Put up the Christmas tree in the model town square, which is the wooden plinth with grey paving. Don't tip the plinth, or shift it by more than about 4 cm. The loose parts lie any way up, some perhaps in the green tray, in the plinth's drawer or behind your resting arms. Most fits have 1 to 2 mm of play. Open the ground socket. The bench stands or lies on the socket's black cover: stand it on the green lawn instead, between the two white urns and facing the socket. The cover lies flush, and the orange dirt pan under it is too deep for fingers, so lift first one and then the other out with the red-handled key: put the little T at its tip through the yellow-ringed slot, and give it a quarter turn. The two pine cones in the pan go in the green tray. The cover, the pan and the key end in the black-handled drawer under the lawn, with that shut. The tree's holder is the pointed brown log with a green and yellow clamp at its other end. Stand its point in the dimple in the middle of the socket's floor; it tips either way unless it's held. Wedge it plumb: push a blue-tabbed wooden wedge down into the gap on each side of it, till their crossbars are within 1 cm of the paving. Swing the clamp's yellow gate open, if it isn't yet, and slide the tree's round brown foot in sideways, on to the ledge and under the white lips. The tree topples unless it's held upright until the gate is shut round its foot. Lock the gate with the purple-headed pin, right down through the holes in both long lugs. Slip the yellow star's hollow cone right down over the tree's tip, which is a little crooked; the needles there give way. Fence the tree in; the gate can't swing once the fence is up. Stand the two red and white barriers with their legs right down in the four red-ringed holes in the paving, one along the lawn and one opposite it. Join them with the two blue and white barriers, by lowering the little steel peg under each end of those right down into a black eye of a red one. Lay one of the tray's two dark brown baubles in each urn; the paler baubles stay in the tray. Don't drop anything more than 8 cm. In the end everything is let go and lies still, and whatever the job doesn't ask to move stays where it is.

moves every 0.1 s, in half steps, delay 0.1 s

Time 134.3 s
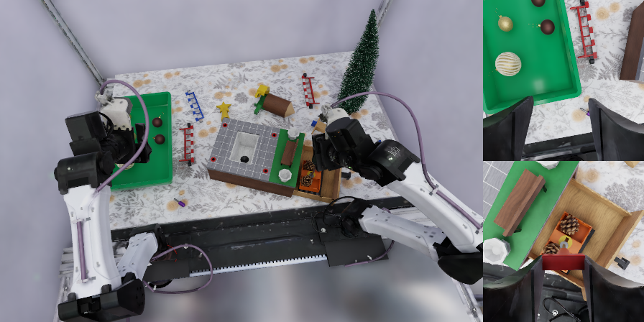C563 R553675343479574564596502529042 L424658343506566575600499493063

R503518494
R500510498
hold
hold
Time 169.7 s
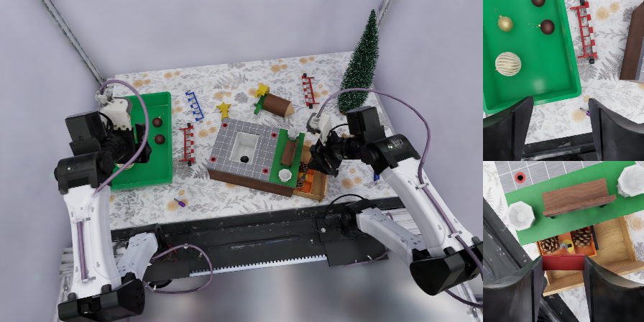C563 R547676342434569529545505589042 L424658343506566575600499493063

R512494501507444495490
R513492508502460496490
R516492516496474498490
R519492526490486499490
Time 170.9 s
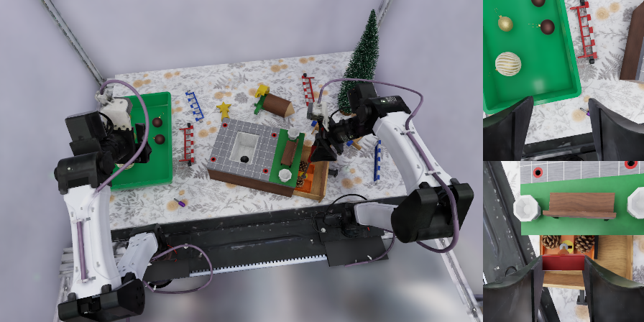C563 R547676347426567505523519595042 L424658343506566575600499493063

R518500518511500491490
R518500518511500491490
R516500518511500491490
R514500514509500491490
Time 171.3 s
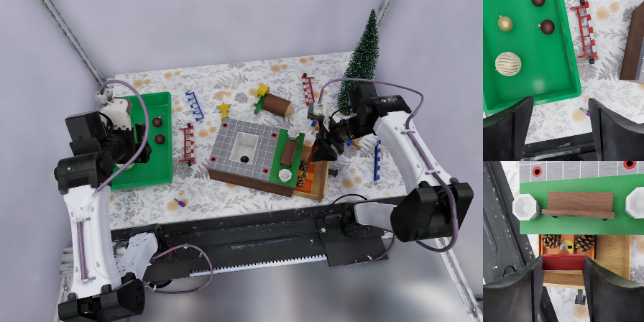C563 R549676348427568506523516596042 L424658343506566575600499493063

R507498509505502495490
R504496502
R500496500
R498496498
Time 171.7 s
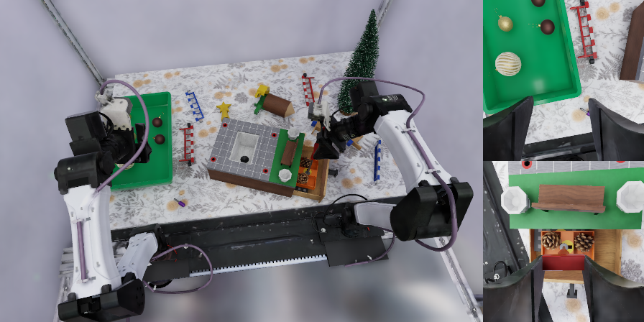C563 R550676349429570507523513596042 L424658343506566575600499493063

R496496498
R496496498
R496496498
R496496498
R496496498
R496496498
R496496498
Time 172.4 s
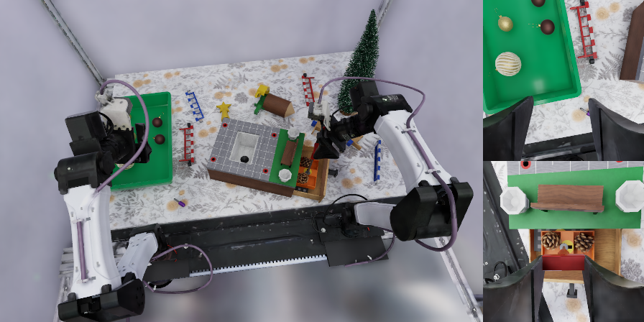C563 R550676349429570508524513596042 L424658343506566575600499493063

R496496498
R496496498
R496496498
R496498498510500501490
R496500500518502498490
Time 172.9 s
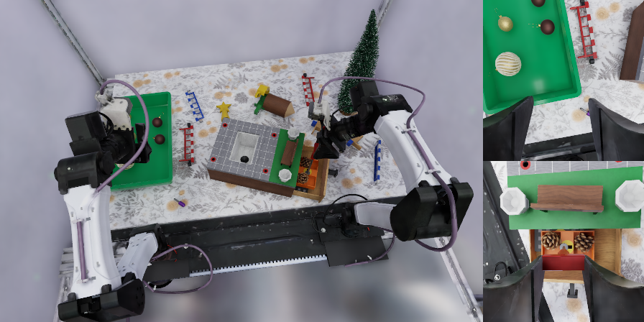C563 R550676350429570508525513596042 L424658343506566575600499493063

R495500493523502497490
R494506485521502496490
R492510481517500496490
R492514483517500496490
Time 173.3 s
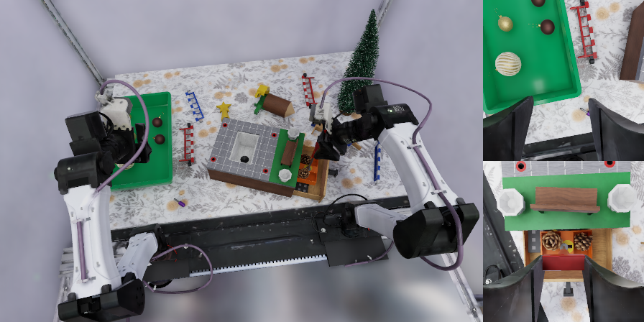C563 R550674348431570519526500596042 L424658343506566575600499493063

R492514483517500496490
R492514483517500496490
R492512485517502496490
R491512487517502494490
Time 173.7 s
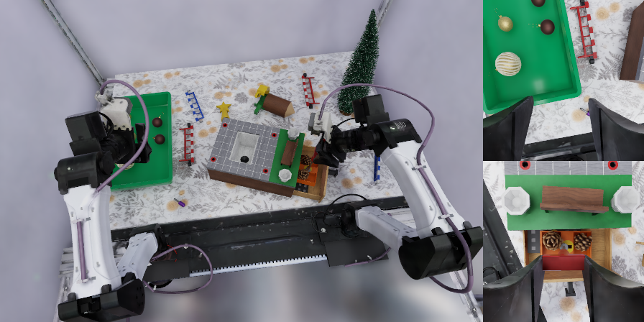C563 R549674344432569525526490596042 L424658343506566575600499493063

R491514489517502494490
R493514491519502494490
R495516493519504494490
R495514493519504494490
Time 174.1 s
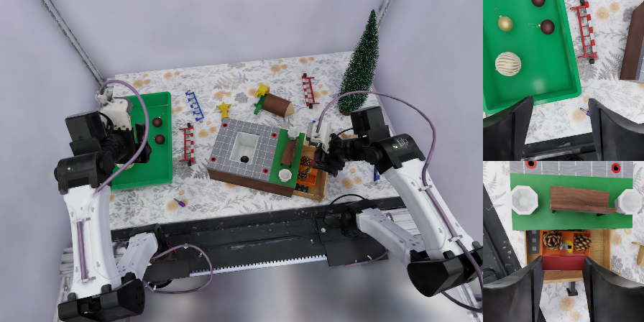C563 R548674340434568531526481595042 L424658343506566575600499493063

R493514493517502496490
R491512495516500498490
R494516499508500497490
R496516502
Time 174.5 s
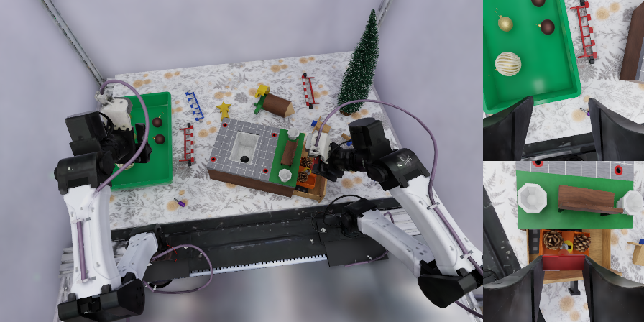C563 R547675336434566536524473593042 L424658343506566575600499493063

R497514510
R497514510
R495512509
R495510509
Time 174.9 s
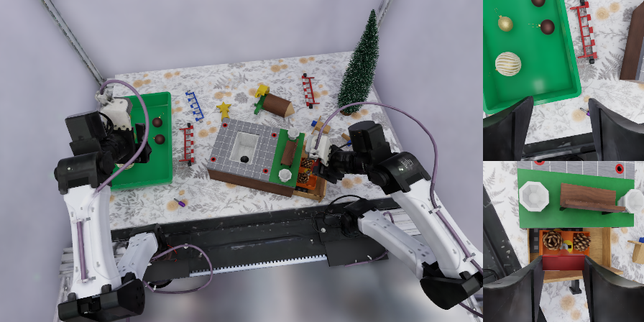C563 R548675336435567537525474593042 L424658343506566575600499493063

R495510509
R495510509
R495508509
R495504509
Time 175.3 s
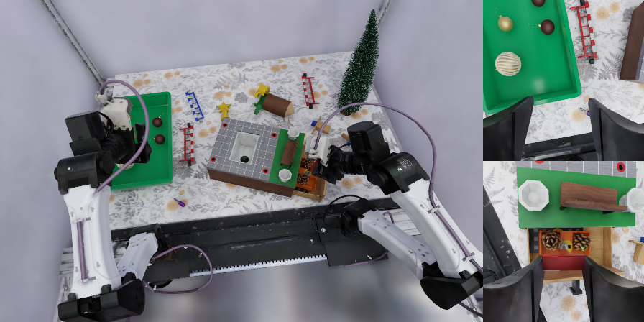C563 R548677336435567536525474593042 L424658343506566575600499493063

R495498507
R498500504
hold
hold
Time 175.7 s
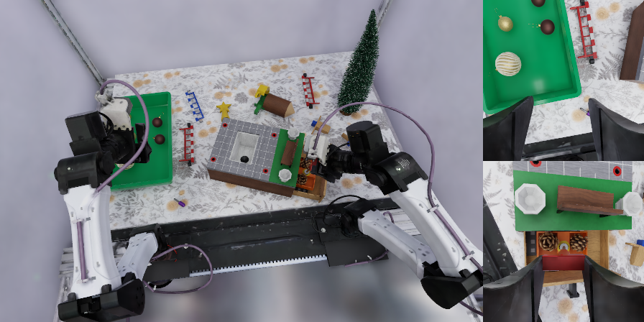C563 R547676338435566537525472593042 L424658343506566575600499493063

R502504498
R502504498
R502504498
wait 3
R500498496502500500490
R501496492506500503490
R503494490507500505490
R503492490509500505490
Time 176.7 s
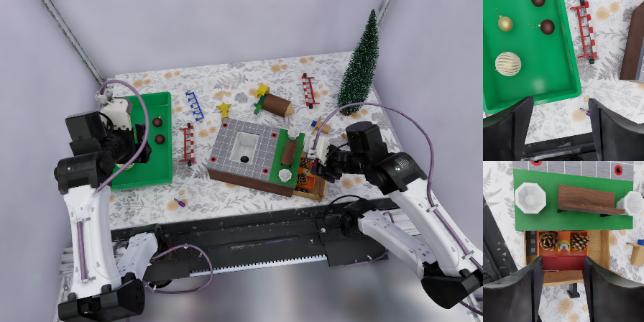C563 R547677337435566537525472593042 L424658343506566575600499493063

R503492490509500505490
R503490492507502505490
R503492492
R503488492
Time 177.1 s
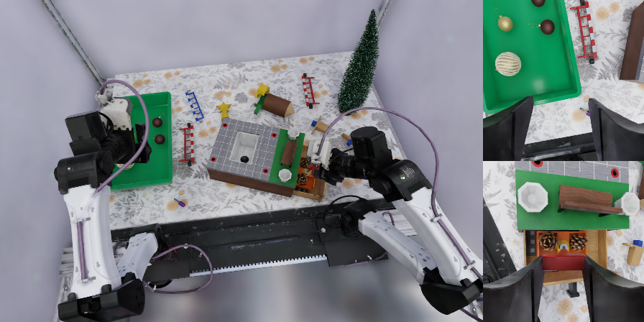C563 R548676336433562541525468591042 L424658343506566575600499493063

R507478495
R509470495498500500490
R512458497500502502490
R510448501
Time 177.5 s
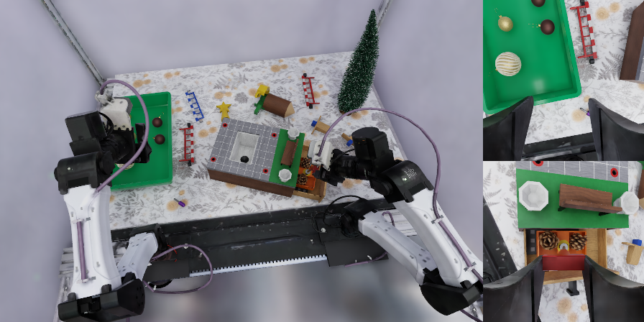C563 R549674336434563541526468591042 L424658343506566575600499493063

R504458498
R499470492
R497482488500494502490
R497484488
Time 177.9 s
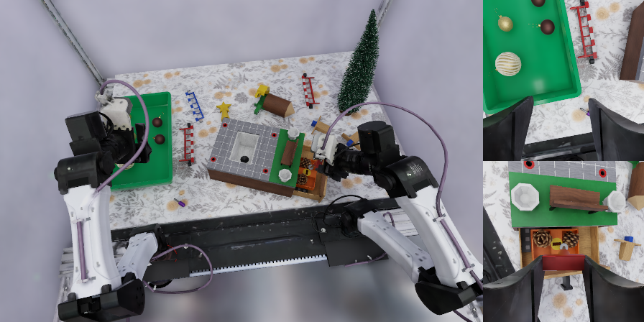C563 R550671337434563542527467591042 L424658343506566575600499493063

R497482490
R497480492
R497482494
R496488496
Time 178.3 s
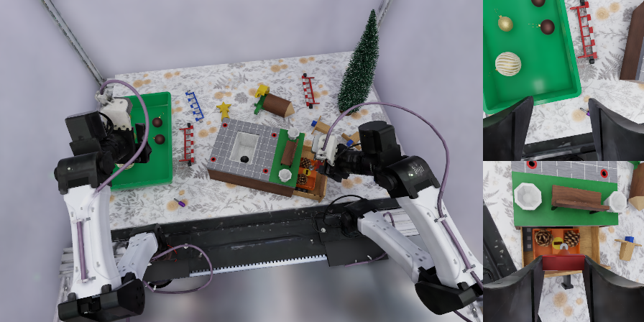C563 R549669336433562542526467591042 L424658343506566575600499493063

R498498496
hold
hold
hold
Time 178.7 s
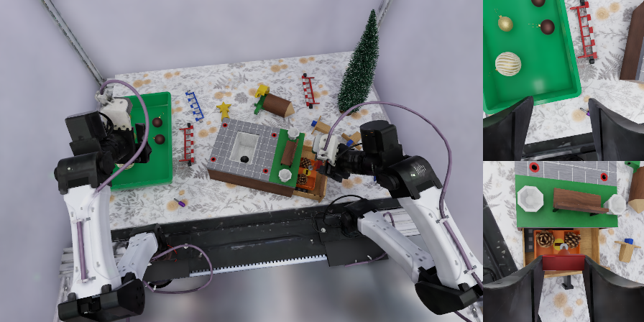C563 R549669335433562541525467591042 L424658343506566575600499493063

hold
R505498509497522506490
R510496515493540509490
R518496522491558511490
R521496529488566513490
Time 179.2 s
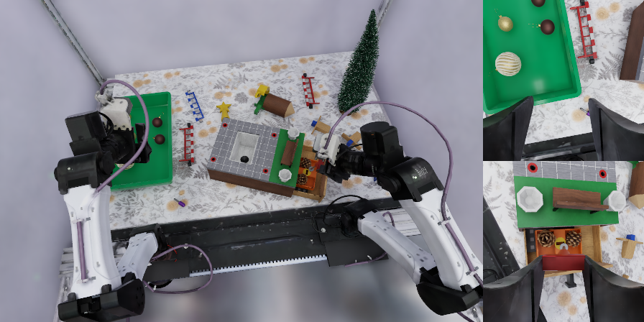C563 R550668335435561545534471589042 L424658343506566575600499493063

R524498535488574515490
R526498537488578515490
R528500536488578515490
R530500534488578513490
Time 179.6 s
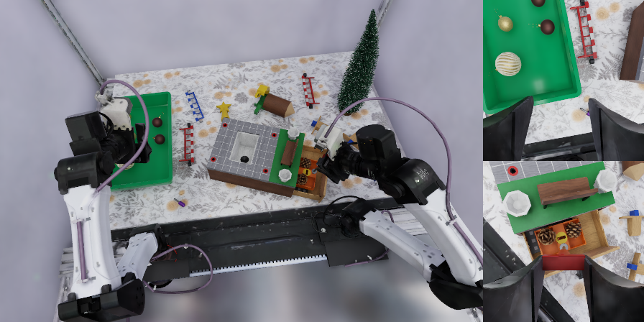C563 R552669336446563556558479579042 L424658343506566575600499493063

R532498536488580515490
R530496538488580513490
R530492536490580513490
R530488532492578513490
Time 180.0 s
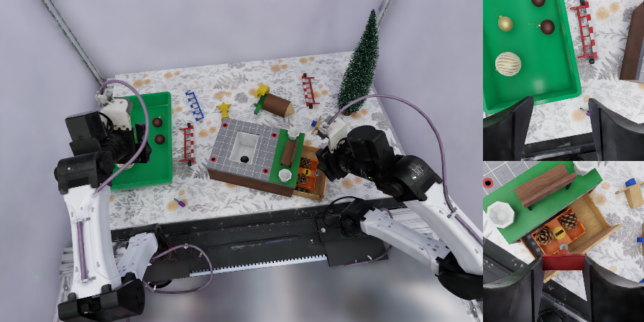C563 R554669339462566564580489559042 L424658343506566575600499493063

R533490530492578513490
R535490528492578513490
R537490529493578511490
R537492527493578511490
